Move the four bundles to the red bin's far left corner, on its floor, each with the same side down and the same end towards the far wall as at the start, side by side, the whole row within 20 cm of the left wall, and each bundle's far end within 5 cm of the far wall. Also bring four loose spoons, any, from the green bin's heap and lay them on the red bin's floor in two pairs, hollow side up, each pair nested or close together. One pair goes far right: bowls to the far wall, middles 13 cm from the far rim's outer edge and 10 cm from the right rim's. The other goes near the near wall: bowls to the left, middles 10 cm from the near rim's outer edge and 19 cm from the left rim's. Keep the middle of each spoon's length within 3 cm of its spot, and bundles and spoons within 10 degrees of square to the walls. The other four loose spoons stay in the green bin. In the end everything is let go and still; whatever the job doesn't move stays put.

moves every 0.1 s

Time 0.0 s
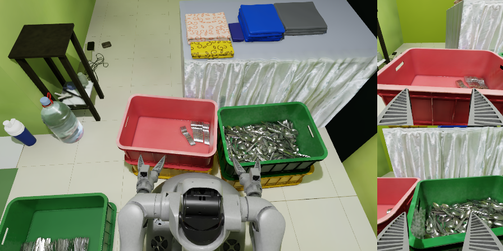C557 R580791388503536593600502496119e554740228 L453793393504537593600499496119e443738230

R509501527500498496500 L516497521507509510494
R517502554501496492500 L531493542514518521493
R516501570500494490500 L541489551518522525489
R515504572498493488500 L542488550518522526494
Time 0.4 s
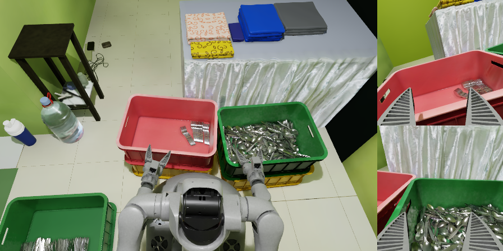C557 R587795407501539592600491502119e566766247 L465792407517523596593529476106e430752243

R511509572494491486500 L540489547518521526491
R509515571490491484500 L539489545519520526494
R506521564486489483500 L537490542519519527491
R503525558483487482500 L535490541519519527494
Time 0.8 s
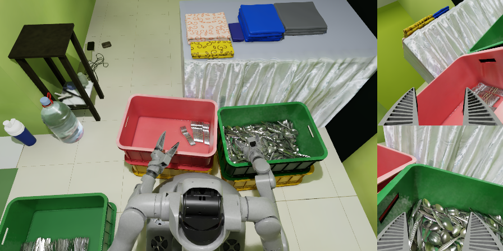C557 R589807431497557582594474521119e589783283 L480789423538508592566567467093e417765266

R505521542484489485500 L533490540519518527490
R507513529487492488500 L532491538520518528494
R504510517489494492500 L531491536520517528491
R504506511491495495500 L530492536520517528494
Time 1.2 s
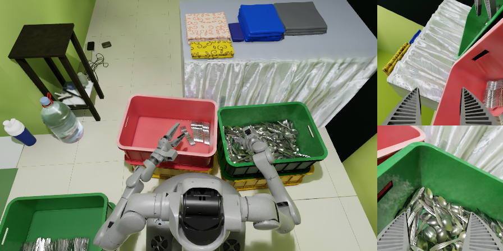C557 R589815440495572569587469538119e606777310 L495788436558503581527594477080e407768292

R502509505488494495500 L528493534520517528490
R505511502486494494500 L525494533520517528493
R512509497482495494500e549434554 L523498531519517528490
R520504495482496494500e539433552 L520501530519517528493
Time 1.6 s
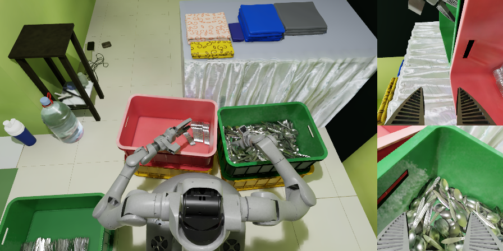C557 R584824435490586550581478554119e621762324 L507790447575509566486599503065e403763318

R525496494483498496500e529438543 L517505528519517528489
R525486500487499497500 L514508527518517528493
R513487494488498499500 L511511524517517528491
R508488488488498499500 L510514523517517528495
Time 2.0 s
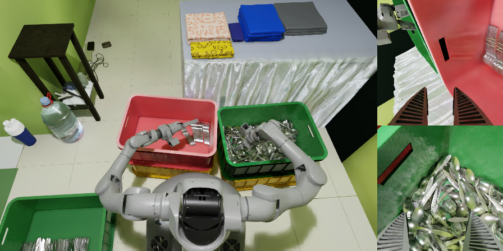C557 R589827427491596527578491562119e628742338 L514799454583527549453581535050e404754340

R509487488489498497500 L508516520516517528500
R508484489489498497500 L507517518515518527500
R507482488489498496500 L507519515514519527500
R506481488490497495500 L506519514514520527500
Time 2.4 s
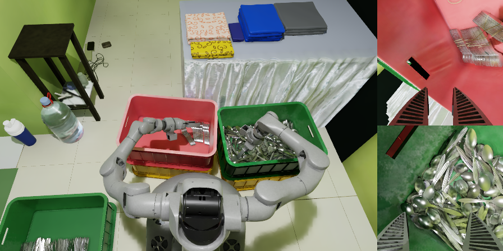C557 R592827414495600504575501566119e629728346 L517812458579551535441548564049e410744358

R502481501496497497500 L504518511513521527500
R498484512 L503518510513521527500
R500495505e500486503 L502518509512521526500
Re501485502 L502518508512522526500
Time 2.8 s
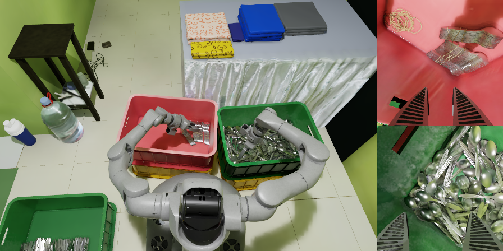C557 R592824414497600502574501567119e629721350 L516826459562575523453513587049e421734372

R498493509 L501516508512522526500
L501514507511523525500
R501503497 L501515506510524525500
R501502497e500485502 L501514506510524524500
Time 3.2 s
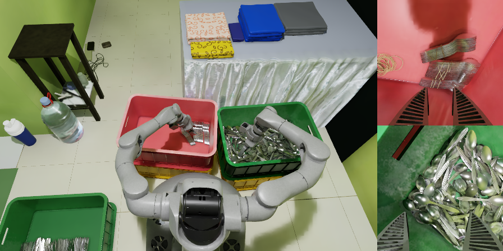C557 R592824414496600502574501567119e629719350 L513836460537591519485486598049e436725381

Re500482502 L502513505510525524500
R499493510 L500514503509525525500e547476515
L500513502509526525500e550476511
R501503497 L501508508510526524500
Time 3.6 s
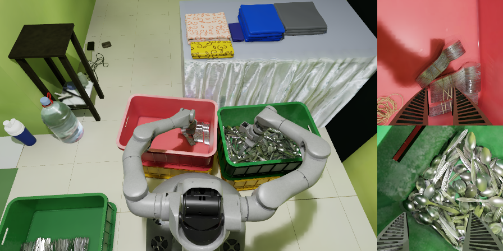C557 R592823416496600503574500567119e629715351 L510845460509597523528475593049e454718385

R501502497e500486502 L501509506508527524500
Re500483502 L500513500506527524500
R500494507 L499512499506527524500e552496493
L499511500506527525500e556498489
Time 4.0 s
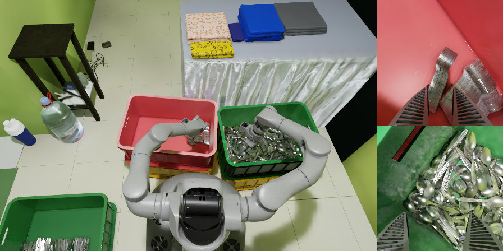C557 R592823416496600504574500567119e629712351 L505852460484593534567485572049e473718383

R501502497 L503507503506527524500
R501502497e499487502 L505509501506527524500
R500501498e499488502 L506505499503516514500
R500495507 L512500498501506503500
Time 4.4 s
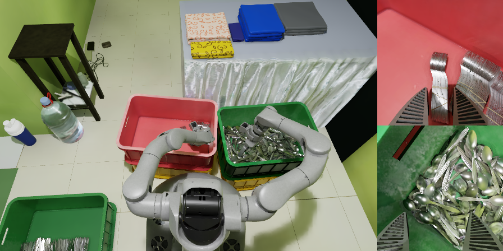C557 R592823416496600503574500567119e629709351 L505855460473585546586501550049e488720377

L503499501
R502503496
R502503497 L500499502
L500499502
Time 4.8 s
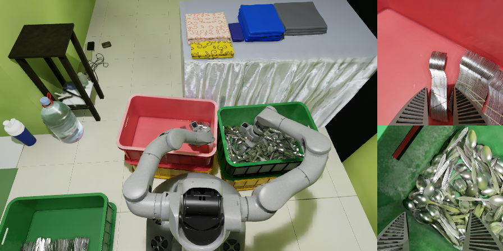C557 R592823416497600503574500567119e629709351 L506855460473585546587501550049e489720377

hold
hold
hold
L492507510
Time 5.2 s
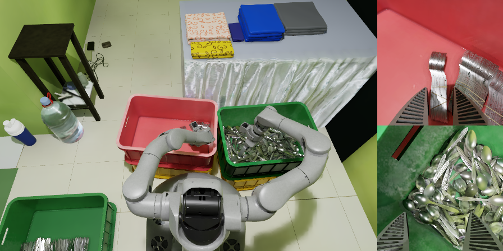C557 R592823416496600503574500567119e628709351 L505855461473584547587500550049e489721377

L483514519
L486521512499501500500
L494524503
L500520498e515523485
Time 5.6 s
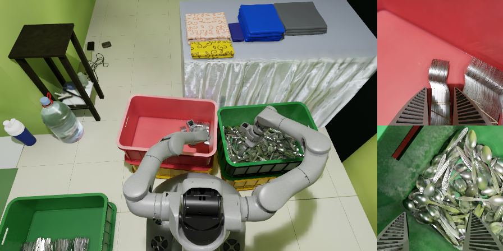C557 R592823416496600503574501567119e628709351 L499862467473584547587500550049e490729374

L502515495e515518485
L509506497500501499476
L507504496500501500476
L502503496499500500491
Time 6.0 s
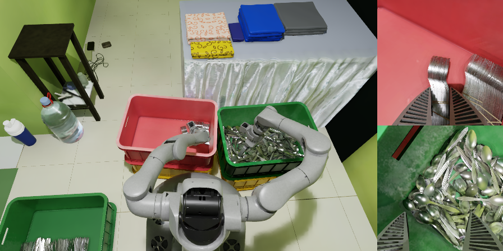C557 R592823416496600503574501567119e628709351 L501864467473584548587500549034e493733370

L501503496499500500492
L500503496499500500492
L500503496
L500503496499500500468
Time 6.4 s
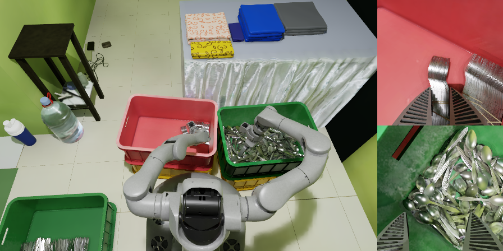C557 R592823416496600503574501567119e628709351 L501864467473584548587500549033e494733370

L500503496
L500503496
L500503497
L500503497
L492493497
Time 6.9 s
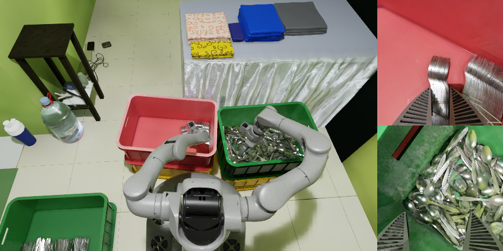C557 R592823416496600503574501567119e628709351 L500864467473584548588500548033e493732371

L485483497
L486484501
L492488508
L498496505
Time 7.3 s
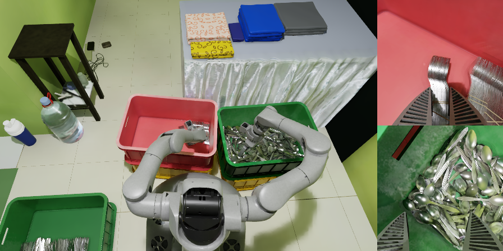C557 R592823416496600503574501567119e628709351 L497860466473584547588501548033e490724375

L499498503
L500498503
L500498502
L500498501
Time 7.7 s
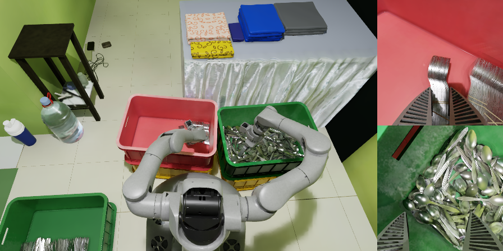C557 R592823416496600503574501567119e628709351 L497860466473584547588501548033e490724375

hold
hold
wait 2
L491492497500486493490
L482485493501472487490
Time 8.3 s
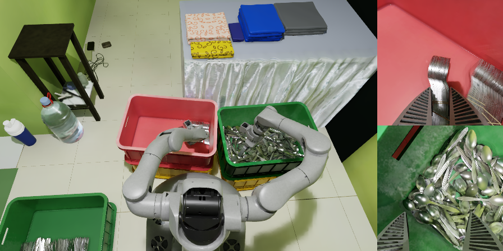C557 R592823416496600503574501567119e628709351 L496858464474586543580495560033e488722377

L473480495502467487490
L472482493502467487490
L474485491502467487490
L473487491502467487490
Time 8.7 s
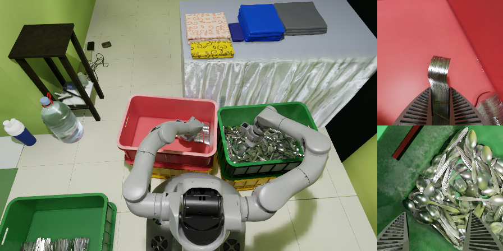C557 R592823416496600503574501567119e628709351 L487852461474592531541481589033e479714382

L474490490502466488490
L474491489502466488490
L476494489502466488490
L475496488502467488490
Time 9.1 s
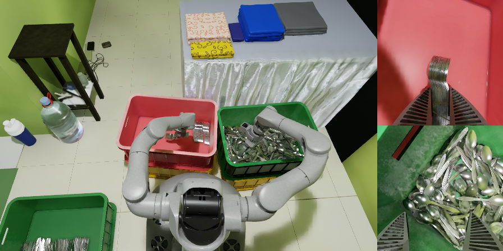C557 R592823416496600503574501567119e628709351 L481848457479595522496476597033e469710385

L477498488501467488490
L477499488501466489490
L478501489501465489490
L478503488500466489490
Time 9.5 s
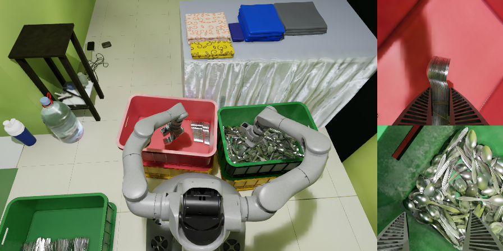C557 R592823416496600503574501567119e628709351 L475845453489598516441481579033e453712386

L479504488499466489490e469506496
L480505489499466489490e470506494
L484501498500466488490
L484502500500466488490
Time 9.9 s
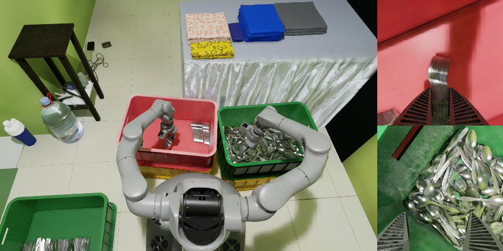C557 R592823416496600503574501567119e628709351 L470845450501599511409496542033e439715384

L482505497498465489490
L482506498498465489490
L483506500498466489490
L484506501497466489490
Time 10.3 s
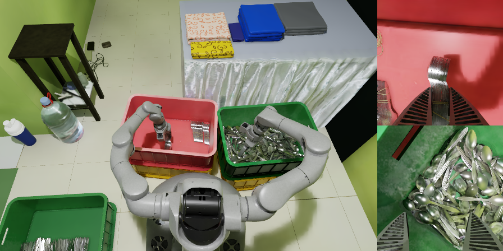C557 R592823416496600503574501567119e628709351 L465846450513599510401513494033e427721379

L485506502497465489490
L485506504497465488490
L484507504496465488490
L484507504495465488490
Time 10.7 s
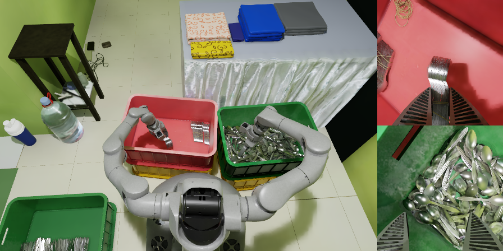C557 R592823416496600503574501567119e628709351 L461846452525596513420528447033e417726372

L485507506495466488490
L484508506494466488490
L484509507494466488490
L484509508494466488490
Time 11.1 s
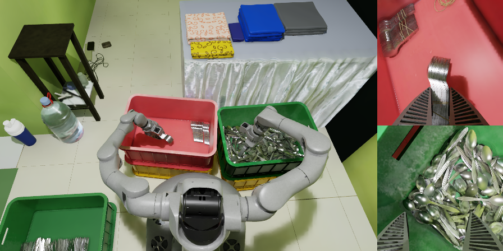C557 R592823416496600503574501567119e628709351 L457847455534592519454533418033e411730367

L483509509494465488490
L483509510494466488490
L481510511494466489490
L481510513494466489490e495516486
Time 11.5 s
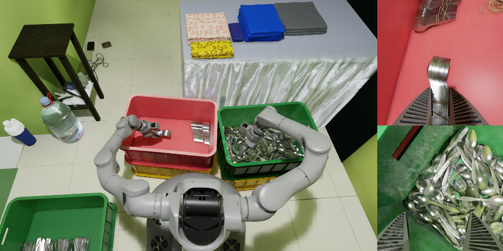C557 R592823416496600503574501567119e628709351 L450849462538587531511529405033e408734361

L480510514495466489490e497517487
L483515511494466489490
L481515512494465490490
L481511517496465491490
